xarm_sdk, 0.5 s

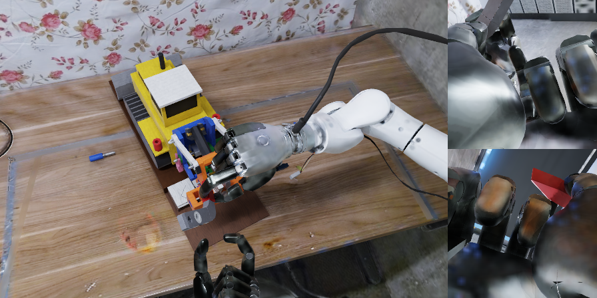R 355 30 310, -43 79 -44, -12 -54 -84, 14, tips 53 -142 239, 54 -167 239, 48 -134 149, 70 -130 139, 78 -143 115. L 282 40 294, 77 9 63, -24 -87 43, 29, tips -26 137 239, -26 174 239, -7 147 143, 14 148 139, 24 161 123. Camera 64 92 893, 54 -16 -83, -29 -96 0
right.set_servo_cartesian([355.1, 30.2, 310.0, -117.9, 18.8, 19.1])
right.set_gripper_position(128)
right.move_thumb(53.4, -141.8, 239.1)
right.move_index(53.9, -166.8, 239.2)
right.move_middle(48.3, -134.0, 149.2)
right.move_ring(70.3, -130.1, 139.1)
right.move_little(78.3, -142.9, 115.4)
left.set_servo_cartesian([281.5, 39.9, 294.4, 34.3, -40.8, 140.4])
left.set_gripper_position(260)
left.move_thumb(-25.8, 137.3, 238.7)
left.move_index(-25.8, 174.4, 238.6)
left.move_middle(-6.8, 147.5, 142.7)
left.move_ring(13.8, 148.2, 139.1)
left.move_little(24.2, 161.2, 122.7)

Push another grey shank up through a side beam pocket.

right.set_servo_cartesian([355.1, 30.3, 310.2, -117.9, 18.8, 19.1])
right.set_gripper_position(0)
right.move_thumb(53.4, -141.7, 239.2)
right.move_ring(70.2, -130.1, 139.0)
left.set_servo_cartesian([310.3, 44.9, 321.3, 33.8, -41.1, 140.8])
left.set_gripper_position(284)
left.move_thumb(-25.7, 137.6, 238.6)
left.move_index(-25.7, 173.9, 238.4)
left.move_middle(-6.8, 147.5, 142.6)
